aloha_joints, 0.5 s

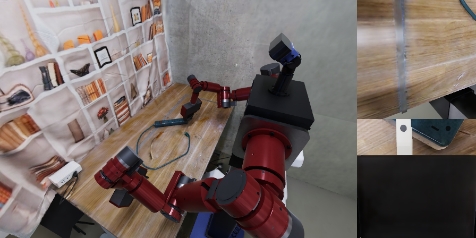R joints 156 -89 37 67 -144 105 70, 453 -256 103, 24 -11 -97, -42 -91 0, 53. L joints -124 -96 85 -110 -29 137 -21, 408 372 171, 5 -45 -89, -2 -89 45, 78. Camera 94 628 831, 35 -71 -62, -90 -44 0
[-2.156, -1.676, 1.480, -1.925, -0.502, 2.398, -0.365, 0.99, 2.715, -1.545, 0.647, 1.171, -2.513, 1.838, 1.229, 0.67]

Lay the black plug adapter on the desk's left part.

[-2.164, -1.685, 1.480, -1.911, -0.508, 2.395, -0.368, 0.72, 2.706, -1.546, 0.640, 1.212, -2.518, 1.820, 1.223, 0.15]
